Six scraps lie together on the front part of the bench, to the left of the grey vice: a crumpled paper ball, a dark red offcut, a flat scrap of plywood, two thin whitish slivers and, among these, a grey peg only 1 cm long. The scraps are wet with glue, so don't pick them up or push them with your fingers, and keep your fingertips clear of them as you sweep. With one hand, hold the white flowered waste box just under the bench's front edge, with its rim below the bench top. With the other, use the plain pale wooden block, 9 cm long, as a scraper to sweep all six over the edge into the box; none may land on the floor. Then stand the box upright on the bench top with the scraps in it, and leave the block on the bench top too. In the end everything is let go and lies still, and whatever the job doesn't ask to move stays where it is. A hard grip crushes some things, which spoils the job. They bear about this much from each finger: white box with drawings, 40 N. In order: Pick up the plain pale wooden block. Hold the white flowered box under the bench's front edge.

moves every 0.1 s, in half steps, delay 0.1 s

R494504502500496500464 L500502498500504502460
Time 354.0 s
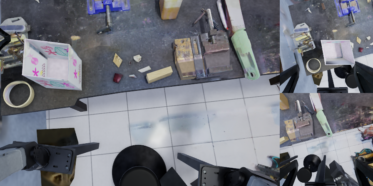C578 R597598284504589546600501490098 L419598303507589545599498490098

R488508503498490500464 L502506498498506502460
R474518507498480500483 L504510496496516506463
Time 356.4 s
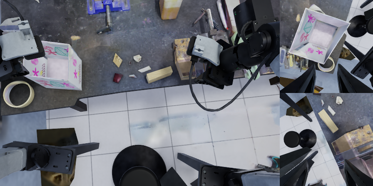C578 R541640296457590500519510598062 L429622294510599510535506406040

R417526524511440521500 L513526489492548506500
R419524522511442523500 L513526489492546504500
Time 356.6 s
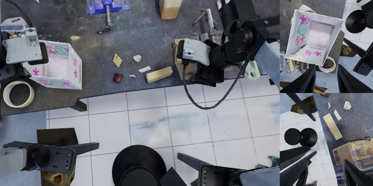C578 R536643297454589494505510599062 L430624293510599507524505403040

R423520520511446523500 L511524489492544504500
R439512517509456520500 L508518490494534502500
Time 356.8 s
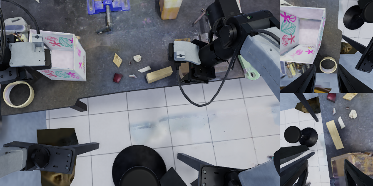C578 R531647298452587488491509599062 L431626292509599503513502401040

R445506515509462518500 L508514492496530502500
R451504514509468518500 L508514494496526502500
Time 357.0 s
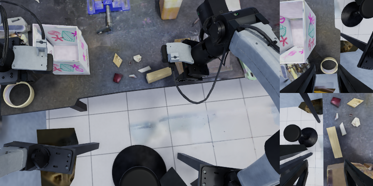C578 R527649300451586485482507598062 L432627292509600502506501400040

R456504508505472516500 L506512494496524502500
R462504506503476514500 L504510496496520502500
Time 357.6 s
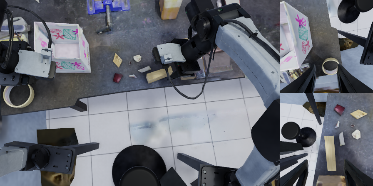C578 R522652301449584480468503595062 L432629291508600498495499400040

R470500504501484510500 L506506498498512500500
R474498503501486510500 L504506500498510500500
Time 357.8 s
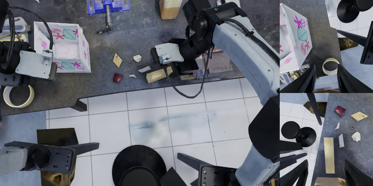C578 R520652301450584478465503594062 L433629290508600497493498400040

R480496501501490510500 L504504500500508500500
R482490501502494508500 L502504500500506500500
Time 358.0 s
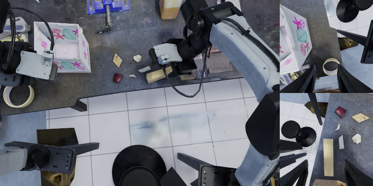C578 R520653301450583477463503593062 L433630290508600497491498400040

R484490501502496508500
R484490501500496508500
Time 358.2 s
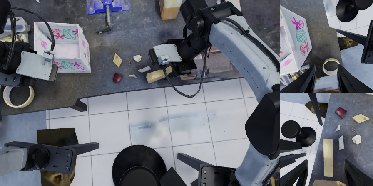C578 R520653301450583477463503593062 L433630290508600497490497401040

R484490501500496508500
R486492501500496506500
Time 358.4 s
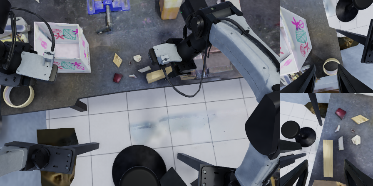C578 R519652302448583477462501592062 L433630290508600497489498401040

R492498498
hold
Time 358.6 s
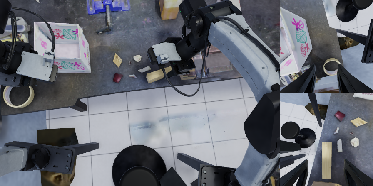C578 R518652302447582477461501592062 L433630290508600497489498401040

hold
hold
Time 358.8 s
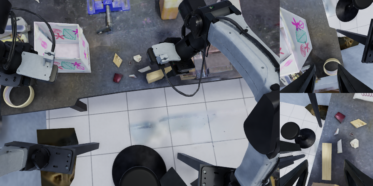C578 R518652302447582477461501592062 L433630290508600497489498401040

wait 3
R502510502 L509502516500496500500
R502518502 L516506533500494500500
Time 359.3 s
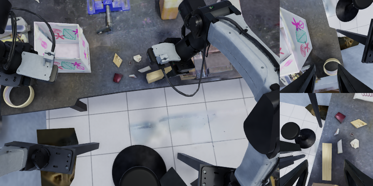C578 R518652301447581476461501592062 L433630291508600497488498401040

R502534502500502500500 L527506557500488500500
R502544500 L532500576504482500500
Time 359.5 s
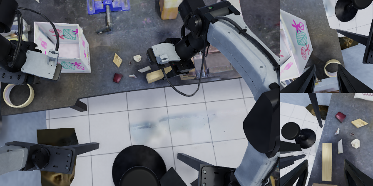C578 R517653302447582477461500592062 L435633293508600494488495401040

R504554494496504498500 L532500580506478500500
R506554492494506498500 L528504572506478500500
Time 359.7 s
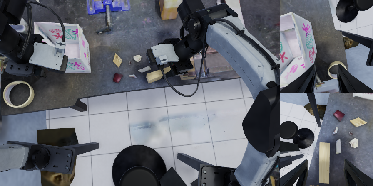C578 R517656303446582478461499592062 L438634298508600494490495401040

R506542490494506498500 L517500551506482500500
R506534490494506498500 L510508531506486498500
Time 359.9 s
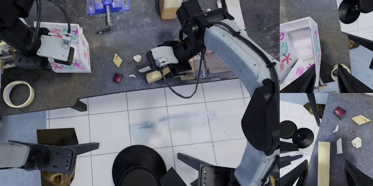C578 R517660302446582478461499592062 L440636304507600494495495400040

R506530492494506498500 L503512520506490498500
R506530492494506498500 L501520510504492500500
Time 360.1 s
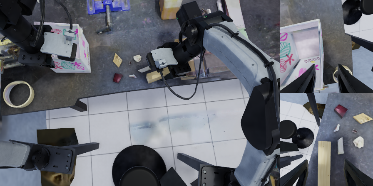C578 R517661303446582478461499592062 L441637307508600498497498400040

R506528492494506498500 L500526500498494500500
R506524492494506498500 L498522498498494500500
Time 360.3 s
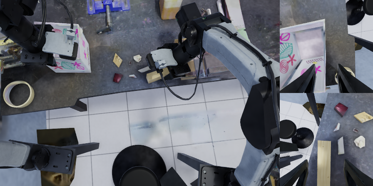C578 R517663302446582478461499592062 L441639307508600498497498400040

R506522492494506498500 L498516500
R506522492494506498500 L498516498
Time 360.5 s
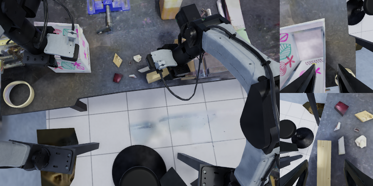C578 R517664303446582478461499592062 L441641306508600498497498400040

R506522492494506498500 L500516500
R506522492494506498500 L498518498
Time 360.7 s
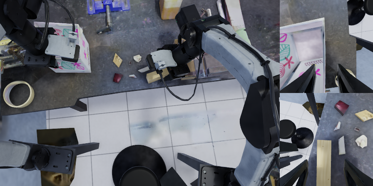C578 R517664303446582478461499592062 L441642306508600498497498400040

R506520492494506498500 L498514500
R508516492494506498500 L498508498
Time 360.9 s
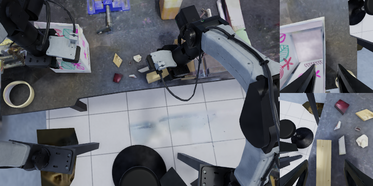C578 R517665303446582479461499592062 L441644306508600498497498400040

R506514492494506498500
R506514494494506498500
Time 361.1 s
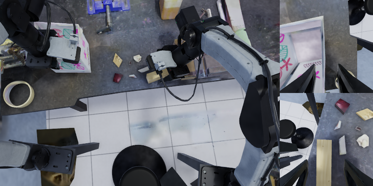C578 R517665302446582478461499592062 L441644306508600498497498400040

R506514494494506498500
R506512494494506498500
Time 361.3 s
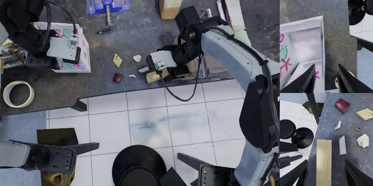C578 R517666302446582478462499592062 L441644306508600498498498400040

R506510494496504498500
R504506496
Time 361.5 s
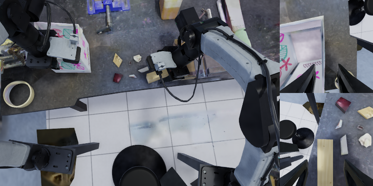C578 R518667302447581478463501593062 L441644306508600498499498400040

hold
hold
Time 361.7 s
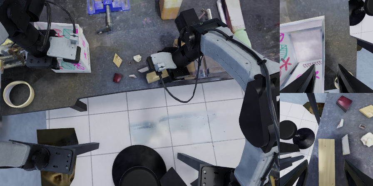C578 R518667301447581477463502593062 L441644306508600498499498400040

hold
hold
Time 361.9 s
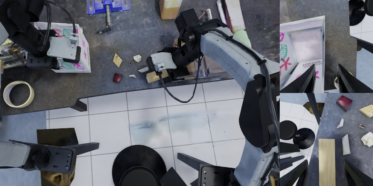C578 R518667301447581477463502593062 L441644306508600498499498400040

R500498502500500500460 L502500500500500500465
R500498502500500500460 L502500500500500500465
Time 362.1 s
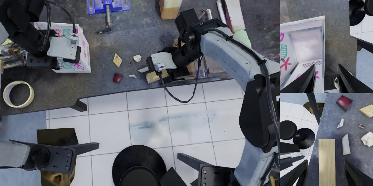C578 R518667301447581477463502593041 L441644306508600498500498400019

R500498502500500500460 L500500500500500500487
R500498502500500500476
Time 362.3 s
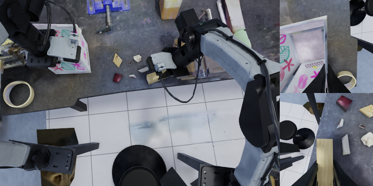C578 R518667301447581477463502593024 L441644307508600498500498400003

R500498502502500500477
R500498502502500500477
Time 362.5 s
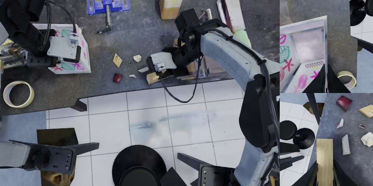C578 R518667301447581477463502593024 L441644307508600498500498400003

R500498500500500500477
R502484500 L500490498
R500470502 L500478496
R496448506 L507464486
R489426515506502502490 L513450479
